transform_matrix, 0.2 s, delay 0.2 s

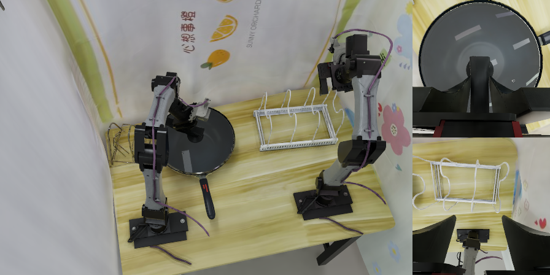R 275 -357 308, 49 0 -87, 0 -100 0, 87. L 297 138 148, -27 -58 -77, -91 41 1, 35. Camera -446 211 1362, 50 -8 -86, -17 -99 0
right matrix: 0.870 -0.004 0.493 0.275 -0.003 -1.000 -0.004 -0.357 0.493 0.002 -0.870 0.308; gripper: 0.087
left matrix: -0.312 -0.911 -0.269 0.297 -0.701 0.412 -0.582 0.138 0.642 0.007 -0.767 0.148; gripper: 0.035

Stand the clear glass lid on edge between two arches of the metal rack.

right matrix: 0.870 -0.004 0.494 0.275 -0.003 -1.000 -0.004 -0.357 0.494 0.002 -0.870 0.308
left matrix: -0.490 -0.872 -0.026 0.290 -0.582 0.349 -0.734 0.136 0.649 -0.344 -0.678 0.241; gripper: 0.000
